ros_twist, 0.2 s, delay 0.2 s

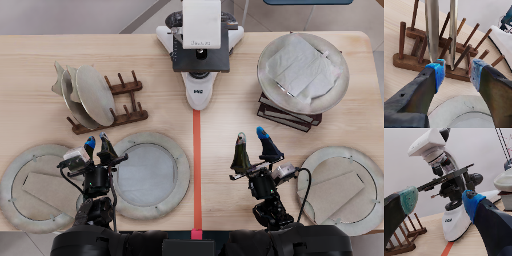R 292 -131 166, 88 23 42, 41 -82 -40, 51. L 306 245 117, 97 12 -21, 19 -92 35, 26. Camera 7 3 998, 34 1 -94, -2 -100 -1

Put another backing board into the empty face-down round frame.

right_twist: {linear: {x: 0.024, y: -0.044, z: -0.008}, angular: {x: 0.62, y: 0.15, z: -0.29}}
right_gripper: {position: 0.051}
left_twist: {linear: {x: 0.000, y: 0.000, z: 0.000}, angular: {x: 0.00, y: 0.00, z: 0.00}}
left_gripper: {position: 0.025}
